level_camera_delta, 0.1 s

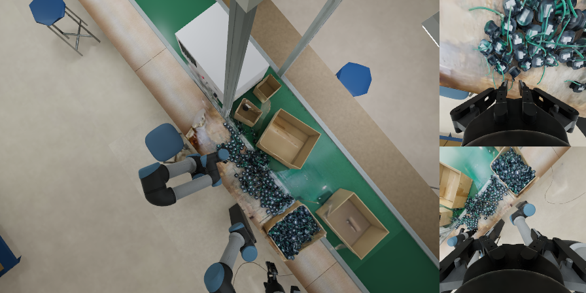R 218 830 -537, 0 100 0, -11 0 -99, 85. L -1 1448 -21, -10 99 -11, 81 2 -59, 26. Camera 1510, 0 100 5, 100 0 0

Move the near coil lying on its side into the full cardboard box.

L499507499500500500499
